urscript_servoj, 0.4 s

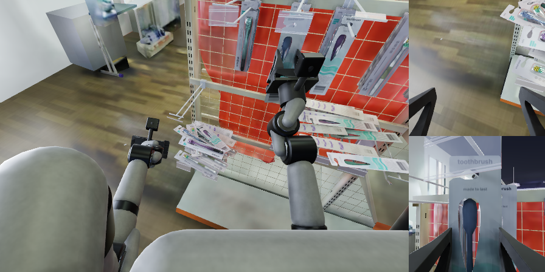R joints 20 0 -11 -137 -12 0 1, 556 -143 1085, 87 0 49, 0 -100 1, 46. L joints 5 14 -1 -98 0 41 0, 598 272 695, 75 12 -66, -3 -98 -21, 89. Torso joints 707. Base. Camera 62 60 1305, 69 0 -72, 1 -100 0
servoj([0.3573, -0.0020, -0.1940, -2.3947, -0.2038, -0.0086, 0.0260]) # right
rq_move(126) # right
servoj([0.0817, 0.2480, -0.0142, -1.7023, 0.0015, 0.7094, 0.0008]) # left
rq_move(2) # left
set_torso([0.707])
set_base([0.000, 0.000, 0.0000])

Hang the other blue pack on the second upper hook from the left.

servoj([0.3588, -0.0431, -0.1699, -2.3650, -0.2177, -0.0175, -0.0072]) # right
rq_move(140) # right
set_base([0.000, 0.000, -0.0005])
